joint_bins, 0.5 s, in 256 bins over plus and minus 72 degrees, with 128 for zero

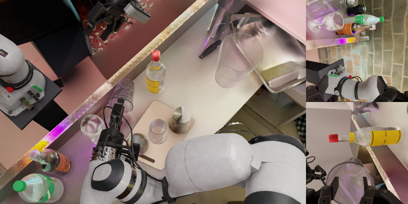R joints -8 31 109 -153 -111 91 -131, 144 25 273, 83 48 -28, -28 -9 -96, 48. L joints 7 8 -38 -106 -22 58 64, 239 213 379, -86 9 -49, -49 10 87, 89. Camera -26 -257 1213, 25 21 -95, 64 -77 0

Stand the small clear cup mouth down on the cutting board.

142 110 106 133 114 127 149 137 131 123 128 123 118 134 148 254
